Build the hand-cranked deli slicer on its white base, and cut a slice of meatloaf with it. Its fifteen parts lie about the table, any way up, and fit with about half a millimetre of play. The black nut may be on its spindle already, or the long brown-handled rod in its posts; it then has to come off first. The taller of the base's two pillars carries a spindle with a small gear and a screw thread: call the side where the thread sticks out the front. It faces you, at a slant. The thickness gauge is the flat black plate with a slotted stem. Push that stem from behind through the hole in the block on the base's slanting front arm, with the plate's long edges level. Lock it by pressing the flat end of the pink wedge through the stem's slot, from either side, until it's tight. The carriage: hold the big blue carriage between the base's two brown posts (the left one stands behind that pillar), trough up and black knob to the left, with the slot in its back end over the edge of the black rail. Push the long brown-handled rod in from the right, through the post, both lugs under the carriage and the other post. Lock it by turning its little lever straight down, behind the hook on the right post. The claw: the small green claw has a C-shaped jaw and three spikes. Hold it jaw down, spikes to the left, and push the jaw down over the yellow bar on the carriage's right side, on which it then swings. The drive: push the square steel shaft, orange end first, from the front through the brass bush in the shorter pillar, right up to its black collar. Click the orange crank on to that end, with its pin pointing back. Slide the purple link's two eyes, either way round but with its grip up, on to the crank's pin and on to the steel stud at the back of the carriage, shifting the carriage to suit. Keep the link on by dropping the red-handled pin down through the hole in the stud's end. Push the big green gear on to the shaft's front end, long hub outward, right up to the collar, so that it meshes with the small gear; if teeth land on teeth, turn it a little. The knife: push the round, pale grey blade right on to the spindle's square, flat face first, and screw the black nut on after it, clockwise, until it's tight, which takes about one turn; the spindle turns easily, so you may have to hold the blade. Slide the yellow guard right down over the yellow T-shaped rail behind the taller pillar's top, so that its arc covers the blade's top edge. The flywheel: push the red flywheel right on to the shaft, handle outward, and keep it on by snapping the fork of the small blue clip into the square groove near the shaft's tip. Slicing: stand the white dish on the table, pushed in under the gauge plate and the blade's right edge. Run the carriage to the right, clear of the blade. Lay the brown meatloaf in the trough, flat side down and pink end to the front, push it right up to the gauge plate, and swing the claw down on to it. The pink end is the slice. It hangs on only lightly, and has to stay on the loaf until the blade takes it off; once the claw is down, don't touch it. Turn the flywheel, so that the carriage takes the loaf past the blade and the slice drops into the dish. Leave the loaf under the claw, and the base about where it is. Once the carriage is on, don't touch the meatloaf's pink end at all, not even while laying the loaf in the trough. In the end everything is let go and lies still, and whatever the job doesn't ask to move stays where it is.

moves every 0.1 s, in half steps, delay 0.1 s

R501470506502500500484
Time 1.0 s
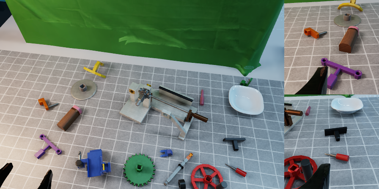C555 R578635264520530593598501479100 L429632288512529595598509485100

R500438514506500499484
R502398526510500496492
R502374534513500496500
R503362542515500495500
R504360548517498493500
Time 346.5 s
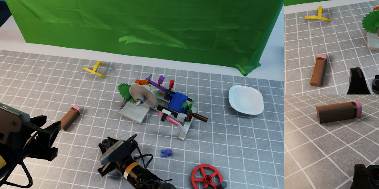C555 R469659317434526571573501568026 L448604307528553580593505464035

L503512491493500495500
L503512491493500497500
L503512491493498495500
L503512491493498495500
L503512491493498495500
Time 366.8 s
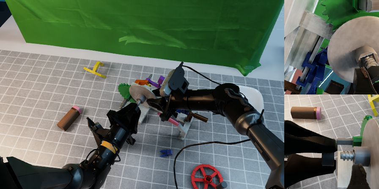C555 R508628341423550540546499589028 L497632335547502588463409521026

R500500500500500500492
R500500500500500500492
R500500500500500500492
R502500500500500500493
R500498500500500500494
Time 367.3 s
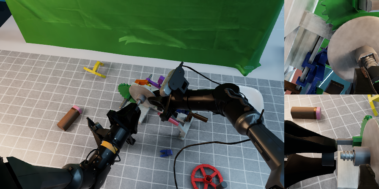C555 R508628341423550540546499589014 L497632335547502588463409521026

R500500500500500500495
R502500500500500500495
R500500500500500500495
hold
hold
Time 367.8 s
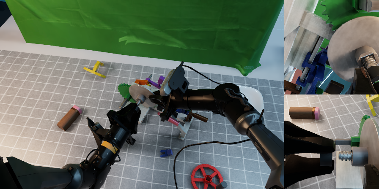C555 R508628342424550541547499588005 L497632335547502588463409521026

hold
R500500498498500500506
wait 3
L501502504
L502502510
L502500512
L502500510
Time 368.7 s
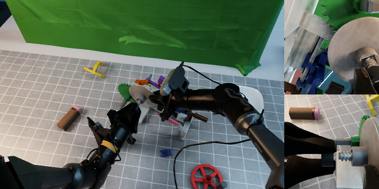C555 R508628342424550541547500588005 L497632336547501588463409521026

L501502504
L502504502
L502504500
hold
hold
L502504500
L502504500
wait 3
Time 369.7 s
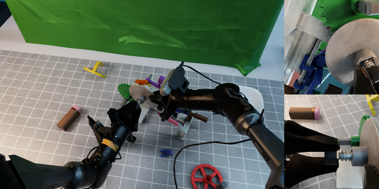C555 R508628342424550541547500588005 L497632336547501588463409521026

L503502504
L505500507502500500500
L506500511
L506500513
L506498513
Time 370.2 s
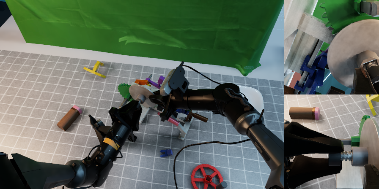C555 R508628342424550541547500588005 L498632338547501588463409521026

L506500513
L503500508
L503500504
hold
hold
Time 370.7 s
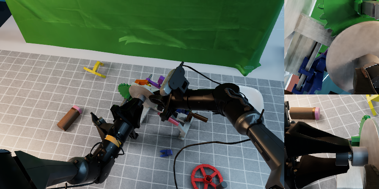C555 R508628342424550541547500588005 L499632339547500588463409520026

L500500500511500516500
L503498504520498533500
L503496508538498566500
L503496508550496589500
L503496506557496604500
L503496504560496609500
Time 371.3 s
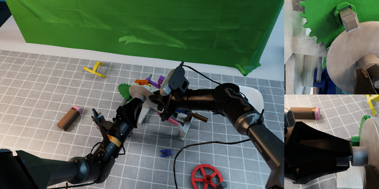C555 R508628342423550541547500588005 L499632340548500588505400498026

L502496502560496611500
L502496502560496611500
L502496502560496609500
L503496504560496609500
L503496504560496609500
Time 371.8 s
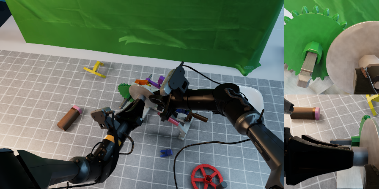C555 R508628342423550541547500588005 L499632340548501588570440462026

L503496506560496611500
L503496506560498611500
L505496503558498610500
L505498503558498610500
L502498502558500610500
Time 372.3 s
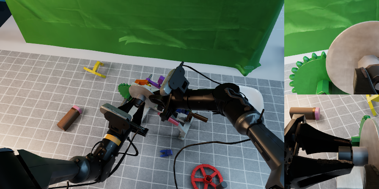C555 R508628342423550541547500588005 L499632340548503588585522453026

L502498502558500610500
L502498500558500610500
L502498500560500609500
L502498500560500609500
L502498502557500604500
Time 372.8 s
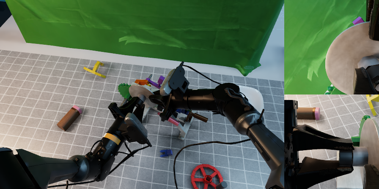C555 R508628342423550541547500588005 L500632340547503588546585473026

L502498502551500597500
L502498502542500580500
L502498502536500567500
L502498502527502550500
L502498502521502539500
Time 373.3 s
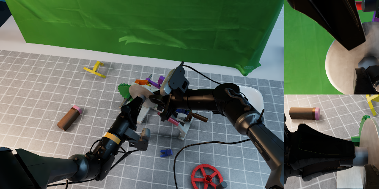C555 R508628342424550541547500588005 L500632340547503588485599505026

L502498502512500522500
L502498500506500511500
hold
hold
L500500500
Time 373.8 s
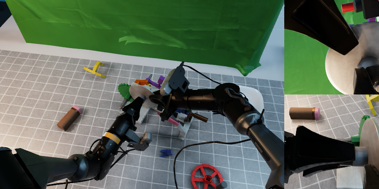C555 R508628342424550541547500588005 L500632340547503588476596510026

hold
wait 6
L500500500500500500514
L500500500500500500513
L500500500500500500508
hold
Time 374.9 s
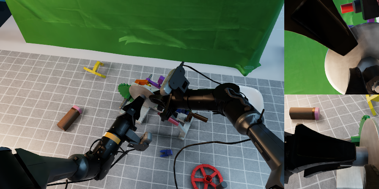C555 R508628342424550541547500588005 L500632340547503588475596510037

L498496500479500459500
L498496500458500420500
L498496500440500389500
L498498500434498378500
L498498500433498374500
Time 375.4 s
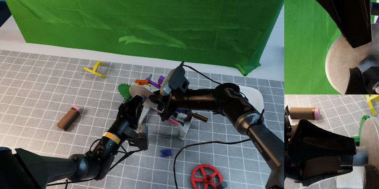C555 R508628342424550541547500588005 L500632340549503587523596484037

L498500500431498374500
L498502500431498374500
L498502500433498374500
L500502498454498413500
L498502498475498452500
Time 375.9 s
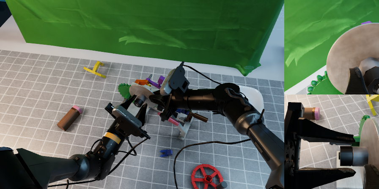C555 R508628342424550541547500588005 L500632341548502588582534454037

L500502498491498483500
L500500500497498492500
hold
L498500500499498496494
L498502498497498496494
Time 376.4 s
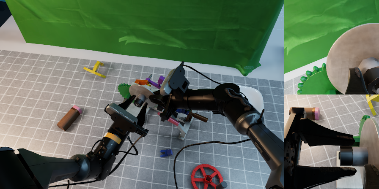C555 R508628342424550541547500588005 L500631341548502588584528454035

L498502498497498496488
L498502498499498496488
L498502498499498496488
L498500498500498498488
L498500498500498498494
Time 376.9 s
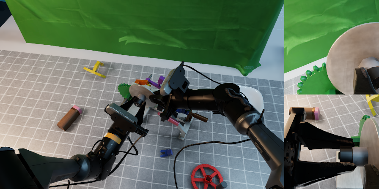C555 R508627342424550541547500588005 L500632341548502588584528454026

L500502498500500498494
L500502498500500498494
L498502498500498498504
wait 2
L500500502503498506500
L501500504509498515500
L501500504518498531500
L501500504524500545500
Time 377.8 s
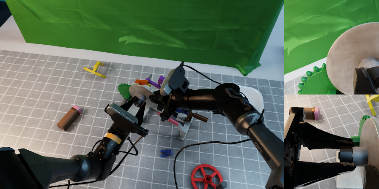C555 R508627342424550541547500588005 L500632341548502588583532454025

L503500504530500554500
L503500504530500556500
L501500504532500557500
L500500500500500500500
L500500500500500500500
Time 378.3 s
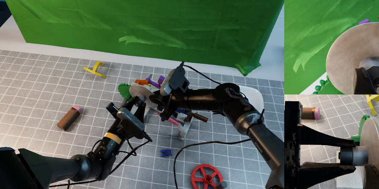C555 R508628342424550541547500588005 L500632341547502588568562462026

L500500500497500492500
hold
hold
R500500500500500500514 L500500500500500500514
R500500500500500500514 L500500500500500500514
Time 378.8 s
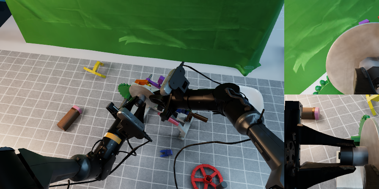C555 R508628342424550541547500588007 L500632341547502588569561461027

R500500500500500500509 L500500500500500500510
hold
R520486488 L486488476
R543474476 L471474450
R564462448492512491500 L437478428492498499500
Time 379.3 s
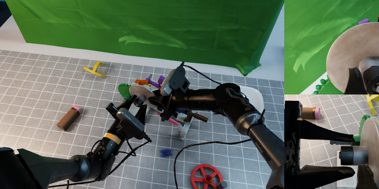C555 R510626341423550540547501588018 L498631338548503588569561460039

R577454430485522482500 L414484415487498498500
R581456415480534477500 L397500412483496495500
R583460415481544475500 L392512413478496492500
R589468415486550476500 L393520460477490484500
R594472421492554479500 L400522507476486478500
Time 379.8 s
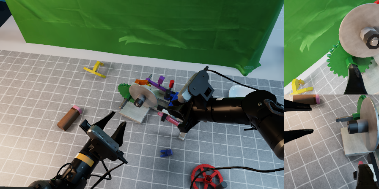C555 R525616323440565547564503577018 L479630323545511588571555456039

R594472421499554482500 L415522558479484473500
R594472423502556486500 L426522586481486473500
R594470423508556488500 L430524599483486474500
R594470423513556492500 L429526606486488476500
R594472423519556495500 L444528611486490480500
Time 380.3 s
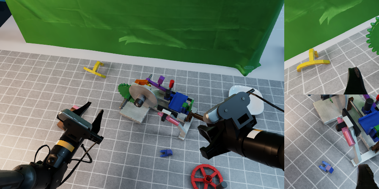C555 R543610305468570564587495549018 L462634340536515592585536461039

R592472423524554498500 L460528619487492484500
R583474431529550501500 L479526625490494490500
R575474438529544505500 L488526628490494492500
R559478453527534505500 L488528628491494493500
R548480461525526506500 L486530628491494493500
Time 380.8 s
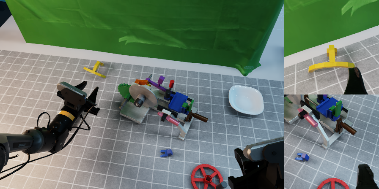C555 R559606289492559580598492516018 L456639367532518593589527464039

R529486481519516503500 L480532619491494495500
R515490495512508500500 L478532607493494495500
R507490505508504499500 L484526584493494497500
R503492508508502499500 L493520566496496499500
R501492506506500499500 L499510539
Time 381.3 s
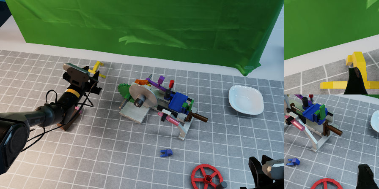C555 R563605286497554584599492509018 L453646388528521594591524467039

R501492506506500499500 L499504518
R501492506506500499500 L499500504
R501494506
R501494506
R501494506
R501492506506500499500
R501492506506500499500
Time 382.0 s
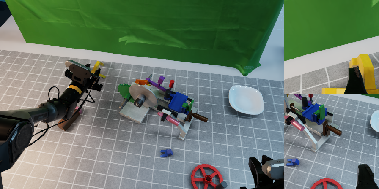C555 R563605286497554584599492509018 L453647390528522594591524467039

R501494506
R501494506
R501496504
R501496504
R501496504
R501494504
R501494504
R501494504
R501494504
R501494504
R501494504
R501496504
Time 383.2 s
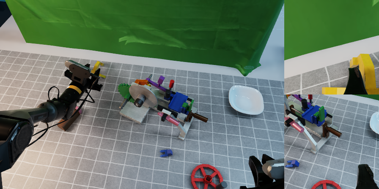C555 R563605286497553585599492508018 L453647390528522593591524467039

R501496504
R501496504
R500498502
hold
R500498502
R501496504
R501496504
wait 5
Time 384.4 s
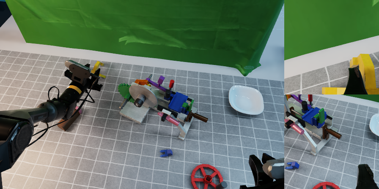C555 R563604286497552585599492508018 L453647390528522593591524467039

hold
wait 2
L500500500500500500494
L500500500500500500494
L500500500500500500491
L500500500500500500494
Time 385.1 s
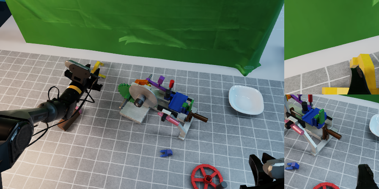C555 R563604287497552585599492508018 L453647390528522593591524467031

hold
hold
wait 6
L505502515
L513510551
L522518577498498498500
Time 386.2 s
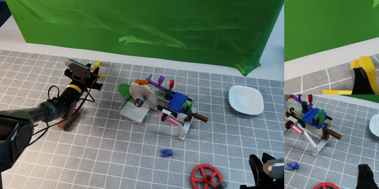C555 R563604287497552585599492508018 L454645393528520594592524468029

L525530571494498499500
L517532540492500499500
L512526512494500499500
L508518501
L508514499
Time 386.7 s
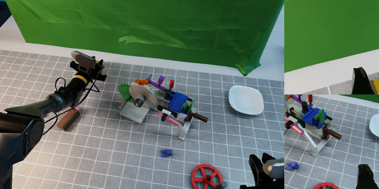C555 R563604287497552585599492508018 L456647402527522594592524468029

L508514499
L506514499
L506514499
L506514499
L506514499
L506516497
L506514497
L504512497
L504510497
L504510497
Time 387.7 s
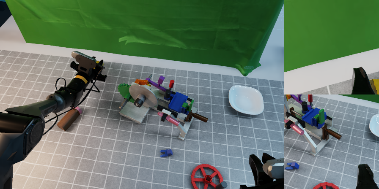C555 R563604287497552585599492508018 L456648402527522594592524468029

L504510499
L504510497
L504510497
L502508500
L502508500
L502508500
L502506500
L502506500
hold
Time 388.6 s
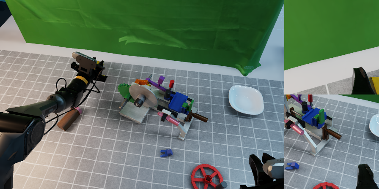C555 R563604287497552585599492508018 L456649402527522594592523468029

hold
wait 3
L500500500500500500471
L502498500500500500471
L500498500500500500485
L500500500500500500489
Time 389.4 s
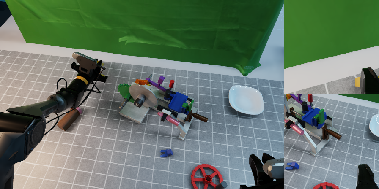C555 R563604287497552585599492508018 L456649402527523594592523468011

L500500500500500500489
L500500500500500500489
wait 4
L506468501
L513438502498500500490
L545410502488502500490
L576388503482502499490
L598384489476504500490
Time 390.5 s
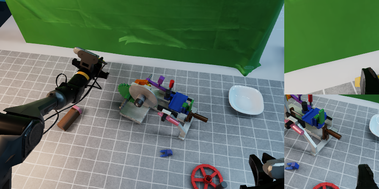C555 R563604287497552585599492508018 L460643403527528592592522467011

L605392476472504501490
L598402458469504499490
L590406446469504497490
L575424440473504497490
L564440438475504496490
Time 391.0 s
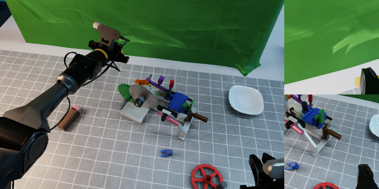C555 R563604287497552585599492508018 L483621396531547583590515458011

L556450437477504498490
L535466457486502498490
L533472454486500498490
L539474444484500499490
L543472434480502499490
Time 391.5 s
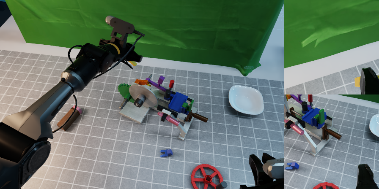C555 R563604287497552585599492508018 L493617385533558575589508455012

L536472449488502500490
L531474446488502502490
L530478438486500502490
L530480430482500503490
L523478445488500502490
